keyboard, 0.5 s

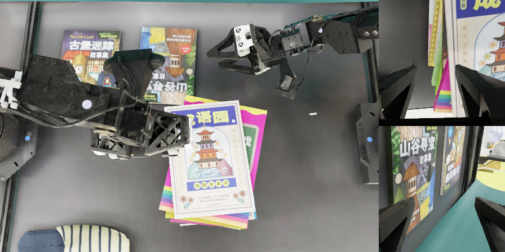R 56 697 330, -90 42 -11, -42 -91 -5, 59. L -69 590 118, 13 99 1, 99 -13 4, 36. Camera 809, -2 97 25, 100 2 0

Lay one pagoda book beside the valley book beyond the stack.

R> d44 r18 s38 k2 q7 j7 x6 L> d7 f5 s7 q2 x1
